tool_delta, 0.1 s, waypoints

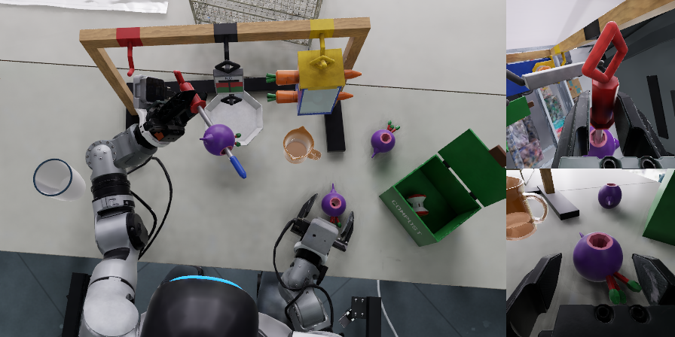R 154 906 152, 45 27 85, 88 -2 -47, 70. L -88 680 287, 72 -62 31, -58 -78 -22, 18. Camera 927, 0 97 25, 100 0 0

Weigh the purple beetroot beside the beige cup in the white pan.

R499501510501499501501 L500499500500500500483
